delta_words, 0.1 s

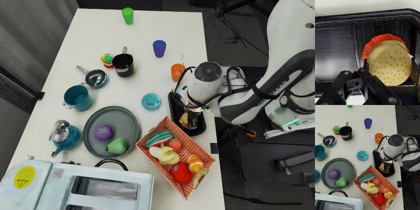R 143 696 282, 1 100 0, 4 0 -100, 62. Camera 746, 0 89 45, 100 0 0

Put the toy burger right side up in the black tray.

R down 4 tipleft 1 close 33
